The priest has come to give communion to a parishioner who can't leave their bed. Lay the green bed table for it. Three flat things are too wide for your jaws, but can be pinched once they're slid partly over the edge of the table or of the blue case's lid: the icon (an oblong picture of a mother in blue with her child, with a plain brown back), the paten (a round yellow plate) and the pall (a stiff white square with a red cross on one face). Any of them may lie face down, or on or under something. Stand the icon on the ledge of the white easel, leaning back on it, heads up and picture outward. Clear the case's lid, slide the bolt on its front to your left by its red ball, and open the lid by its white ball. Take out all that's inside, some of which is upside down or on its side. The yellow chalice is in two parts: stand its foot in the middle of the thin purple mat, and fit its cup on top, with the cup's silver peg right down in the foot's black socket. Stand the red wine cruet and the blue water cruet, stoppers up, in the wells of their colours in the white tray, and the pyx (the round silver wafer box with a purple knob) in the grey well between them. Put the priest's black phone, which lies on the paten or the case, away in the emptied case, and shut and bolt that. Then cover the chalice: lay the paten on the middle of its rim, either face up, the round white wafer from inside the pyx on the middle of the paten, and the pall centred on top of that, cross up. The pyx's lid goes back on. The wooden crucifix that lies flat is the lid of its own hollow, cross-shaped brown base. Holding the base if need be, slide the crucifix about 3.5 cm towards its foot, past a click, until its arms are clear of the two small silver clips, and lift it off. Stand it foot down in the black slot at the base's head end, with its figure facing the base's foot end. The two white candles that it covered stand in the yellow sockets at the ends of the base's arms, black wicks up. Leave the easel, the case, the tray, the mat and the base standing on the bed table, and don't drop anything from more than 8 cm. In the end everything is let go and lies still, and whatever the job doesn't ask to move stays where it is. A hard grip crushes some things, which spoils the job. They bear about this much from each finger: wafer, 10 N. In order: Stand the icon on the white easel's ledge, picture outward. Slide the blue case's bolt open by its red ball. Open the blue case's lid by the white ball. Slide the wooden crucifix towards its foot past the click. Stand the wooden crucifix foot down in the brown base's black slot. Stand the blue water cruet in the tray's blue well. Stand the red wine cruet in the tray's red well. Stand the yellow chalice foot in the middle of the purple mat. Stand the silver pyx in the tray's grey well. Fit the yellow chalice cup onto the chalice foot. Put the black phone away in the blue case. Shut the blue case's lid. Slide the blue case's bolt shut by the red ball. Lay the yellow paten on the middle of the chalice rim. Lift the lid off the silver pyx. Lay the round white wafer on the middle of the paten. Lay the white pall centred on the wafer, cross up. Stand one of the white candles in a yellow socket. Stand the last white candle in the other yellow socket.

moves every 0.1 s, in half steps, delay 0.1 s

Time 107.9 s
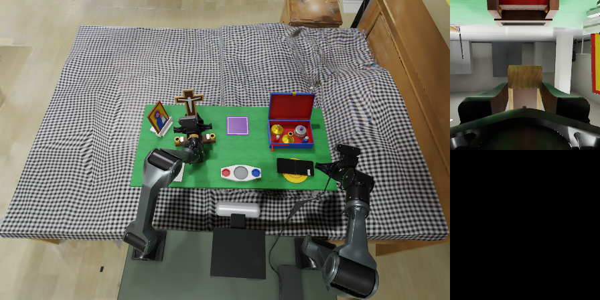C562 R605720349513582555405495530000 L469744424487520597401500487044

R525552493486504497500
R523550494486504497500
R520550500486502497500
R519548506488500497500
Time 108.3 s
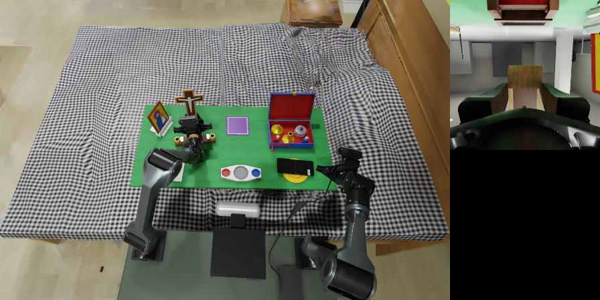C562 R606721347515583554406496533000 L469744424487520597401500487044

R519548508488500497500
R519546510488500497500
R519544512488500497500
R519544512488500497500
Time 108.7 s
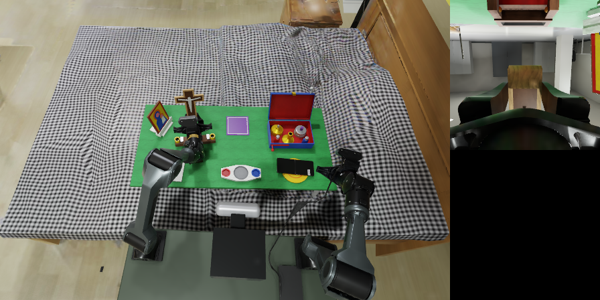C562 R606722346515583554406496533000 L469744424487520597401500487044

R515540513490500497500
R511534509492500499500
R505522506494500501500
R500512504
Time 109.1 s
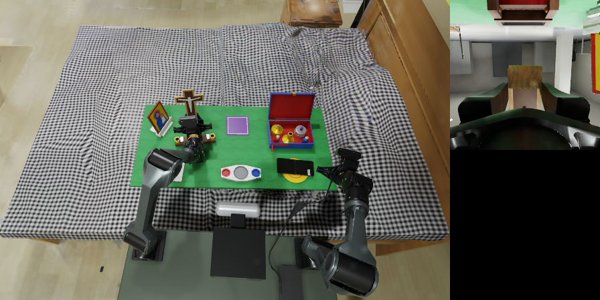C562 R608726347517585551406499533000 L469744424487520597401500487044

R500506502
hold
hold
hold
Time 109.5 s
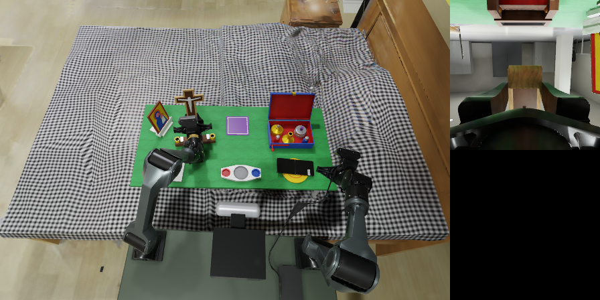C562 R608727348516585549406499533000 L469744424487520597401500487044

hold
L500514500498502500490
L502524500
L504534498494502499490
L504544498492504499490
L504550498492504501490
L506552497492504501490
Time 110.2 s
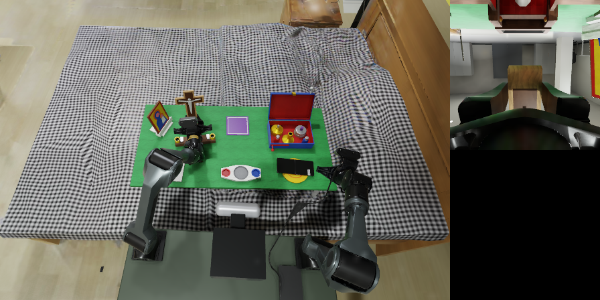C562 R608727348517585549406499533000 L469747424488522597401500487044

L506542497492504501490
L504536498494502499490
L504534500494502499490
L504536500494502499490
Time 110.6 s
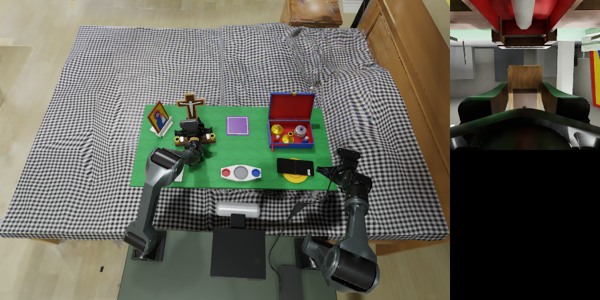C562 R608727348517585549406499533000 L470751423488524596401499488044

L502532500
L502524500
L504518502
L502516502
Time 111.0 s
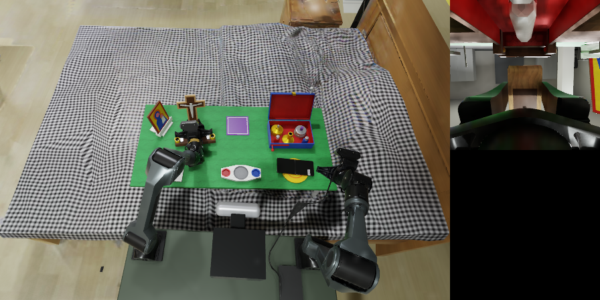C562 R608727348517585549406499533000 L470754423489526596401499489044

L502516502
L502520502
L504520502
L502518502
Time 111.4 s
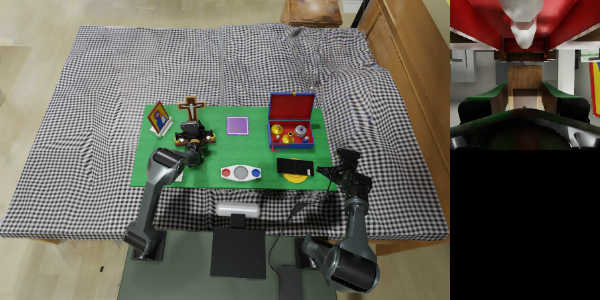C562 R608727348517585549406499533000 L470756423489527596401499489044

L502514502
L500512502
L498510500
L498508500
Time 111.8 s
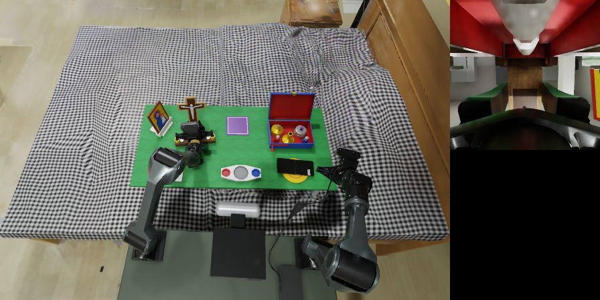C562 R608727348517585549406499533000 L470757423490526596401500489044

L498508500
L498508500
L500508500
L500508500
L500506498
L498506498
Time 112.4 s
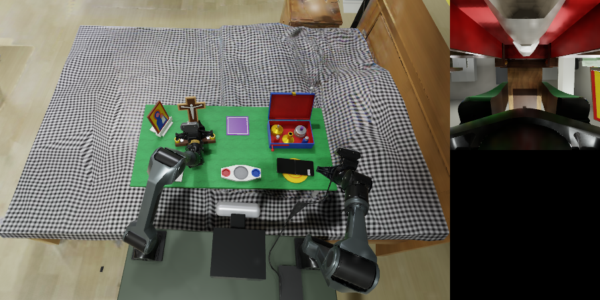C562 R608727348517585549406499533000 L470757423490526596401500489044

L500506498
L500506498
L500504498
L500504498
L498504498
L498504498
L500504498
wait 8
L500508500
L500512500
L500516498
L502520498
L502512500
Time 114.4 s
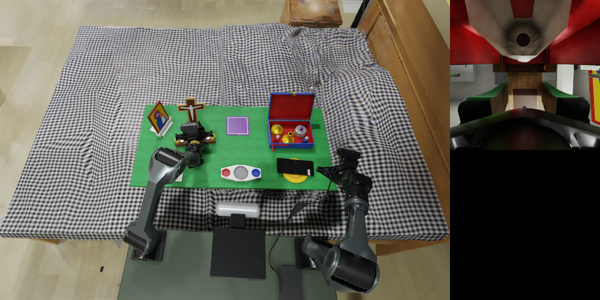C562 R608727348517585549406499533000 L470759423489526596401500488044

L504498502
L504498502
L504498502
L504498502
L504498502
L504498502
L504498502
L504498502
L502498502
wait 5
L502498502500500500519
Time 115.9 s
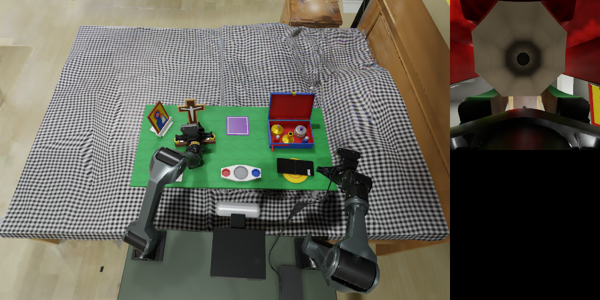C562 R608727348517585549406499533000 L470760423489526596401499489044

L502498502500500500519
L502498502500500500516
L500490502
L500488502
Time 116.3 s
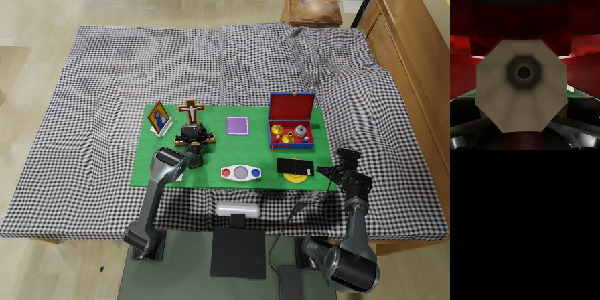C562 R608727348517585549406499533000 L470761423489528595401499489061

L500488502
L500490502
L500490502
L500490500
L499490492498500498500
L501490486494500499500
L500494480492500499500
L498502476488500499500
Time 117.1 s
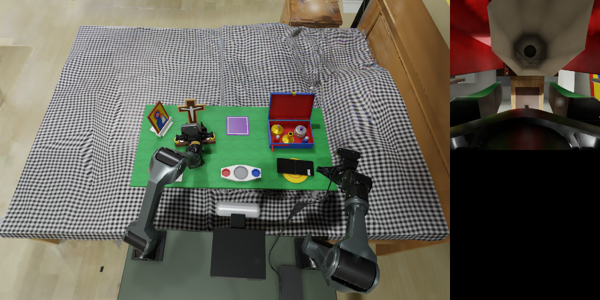C562 R608727348517585549406499533000 L471759422490528596401500489061

L497508474486500501500
L495508474486498501500
L496508478488498501500
L496508484490500501500
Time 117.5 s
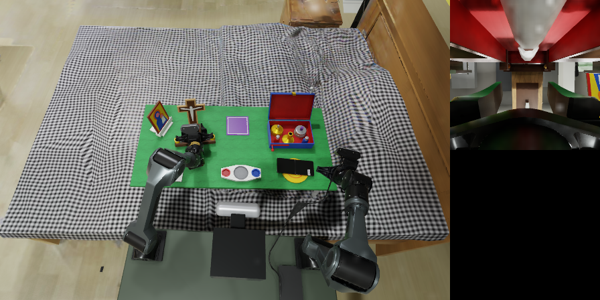C562 R608727348517585549406499533000 L471758419490532594401500489061

L497510488492500501500
L497512490
L495512492
L495512492
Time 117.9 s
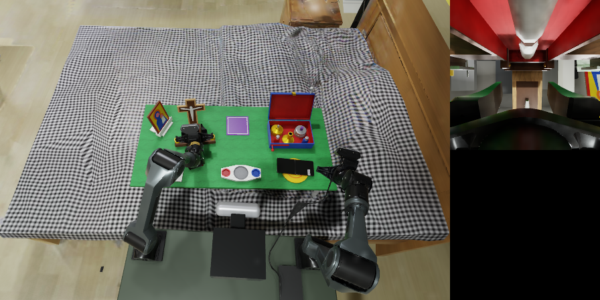C562 R608727348517585549406499533000 L471758418490534594401500489061

L495512492
L495510494
L498506496
hold
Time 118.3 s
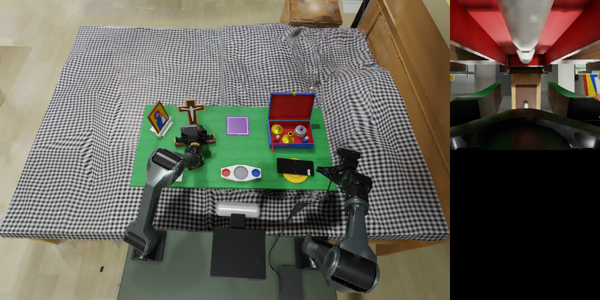C562 R608727348517585549406499533000 L471759417490536593401500489061

hold
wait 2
L498478504494500499500
L497458510486500497500
L495442515480500498500
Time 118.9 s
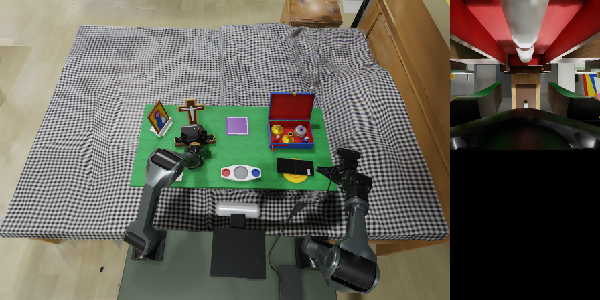C562 R608727348517585549406499533000 L471758417490538592401499489061

L494436521478500496500
L493458527484500498500
L495482527490500497500
L498500524494502499500
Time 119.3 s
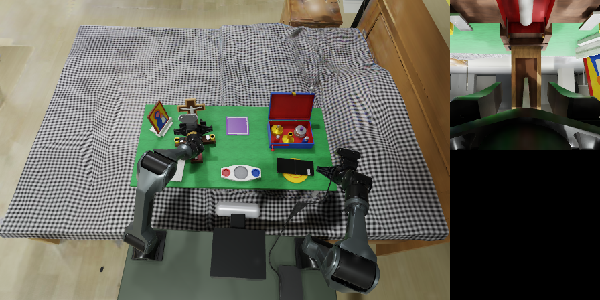C562 R608727348517585549406499533000 L470749420490547588401500489061

L500506518
L502512518
L502518518
L502520520
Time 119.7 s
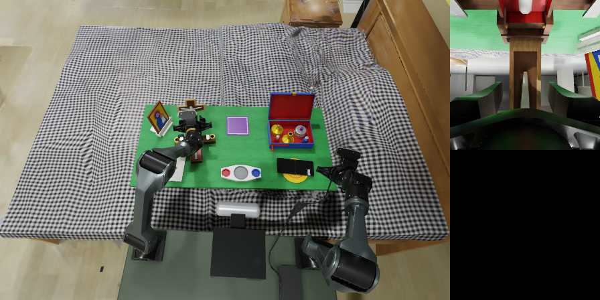C562 R608727348517585549406499533000 L470748423490547588401500488061

L502520520
L503516514
L503514510
L503512506
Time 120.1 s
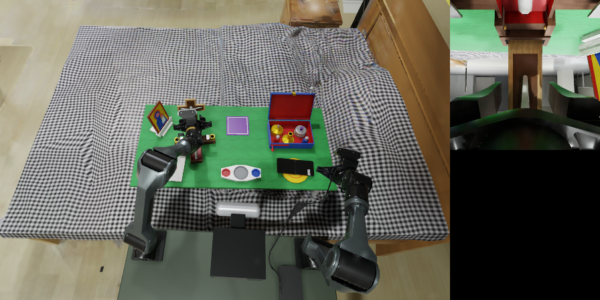C562 R608727348517585549406499533000 L470749425490547587401500488061

L503510506
L505510506
L505510506
L504508504
L502504502
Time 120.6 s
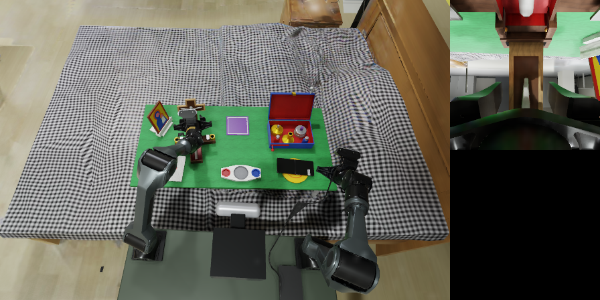C562 R608727348517585549406499533000 L470750425491548587401501489061

hold
hold
hold
L500500500500500500460
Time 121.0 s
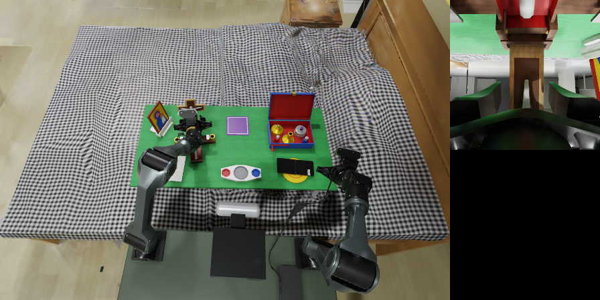C562 R608727348517585549406499533000 L470750425491549587401501489061

L500500500500500500460
L500500500500500500460
L500500500500500500460
L500500500500500500460
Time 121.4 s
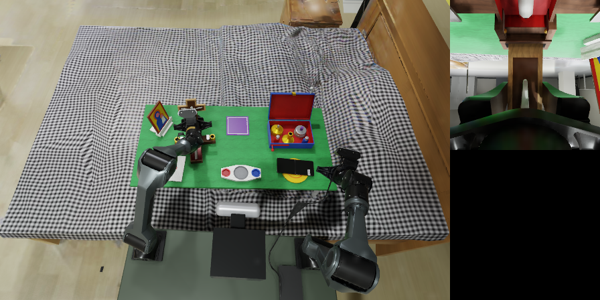C562 R608727348517585549406499533000 L470750425491549587401501489044

L500500500500500500460
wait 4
L502500496508500501490
L503498492516500502490
L501498488522498502490
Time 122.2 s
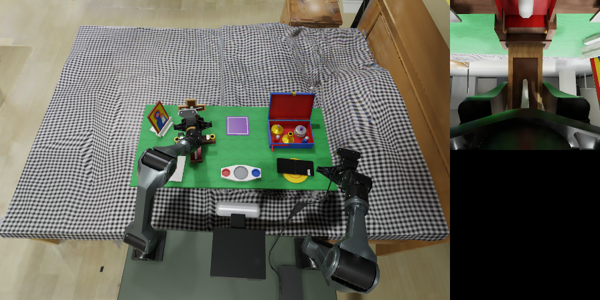C562 R608727348517585549406499533000 L470750425491547588400500490044

L501498488526498503490
L499496490520498502490
L499492494512498501490
L498494496508498499490
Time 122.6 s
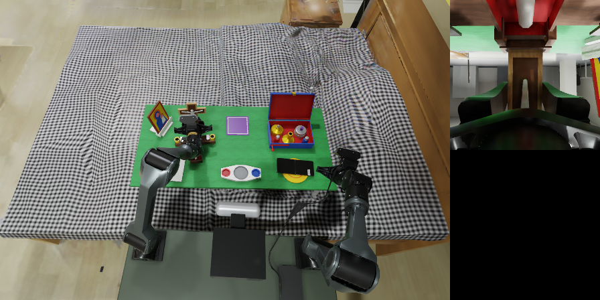C562 R608727348517585549406499533000 L470752424491539591400500490044

L498496498508496501490
L498500498508496501490
L498502498506496501490
L498500498506498499490
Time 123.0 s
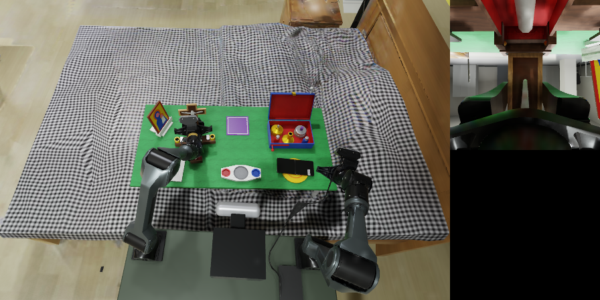C562 R608727348517585549406499533000 L470753424491539592400500490044

L498502498506498499490
L498502498506498499490
L498502496
L496502496
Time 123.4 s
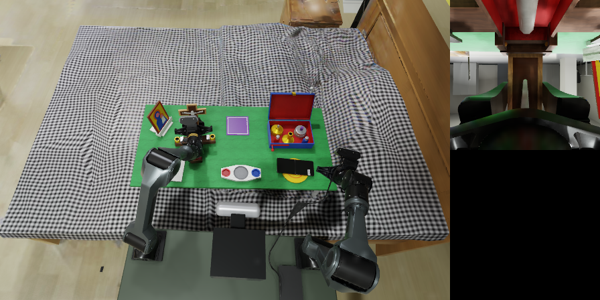C562 R608727348517585549406499533000 L470753424491537592400500491044

L496502496
L496502496
L496502496
L496502496
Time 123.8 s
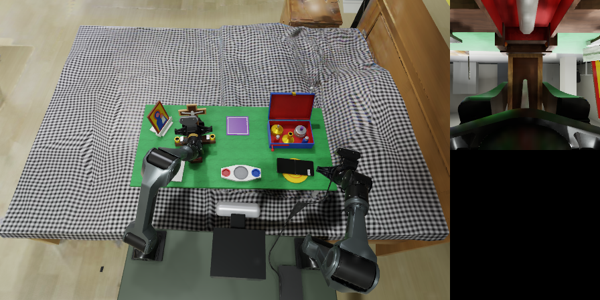C562 R608727348517585549406499533000 L470753424491537593400501490044

L496502498
hold
hold
hold
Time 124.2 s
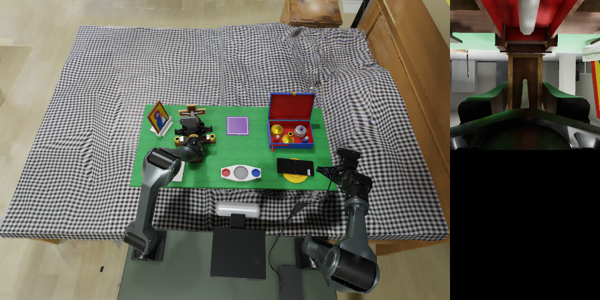C562 R608727348517585549406499533000 L470753424491536593401501490044

L498502498498498502519
L498502498498498502519
L498502498500500502516
L500496500
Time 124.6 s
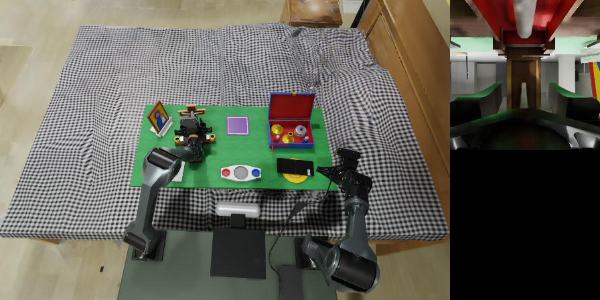C562 R608727348517585549406499533000 L470754423490537593401500489060

L502492502
L502490504
L502492504
L502492504
L502492502
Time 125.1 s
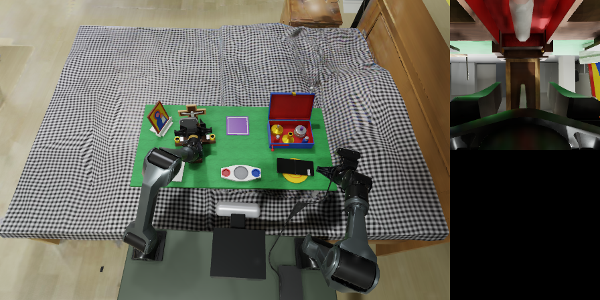C562 R608727348517585549406499533000 L470754423490537593401499490061

L501490494
L503488486
L504486480
L506486479
